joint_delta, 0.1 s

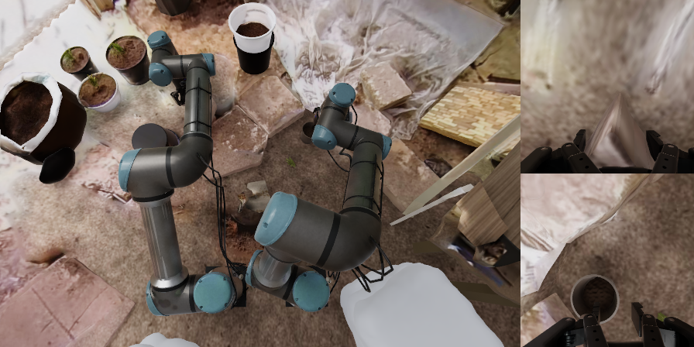R joints 68 -75 105 239 -83 -109, 574 -210 69, 5 11 -99, -100 6 -4, 43. L joints 94 -35 47 -87 -102 -220, 755 281 11, -23 -23 -95, 71 -70 -1, 77. Camera 80 -3 1160, 29 1 -96, -1 -100 -1

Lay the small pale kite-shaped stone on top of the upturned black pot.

R500500500500500500501 L500497499503500500460
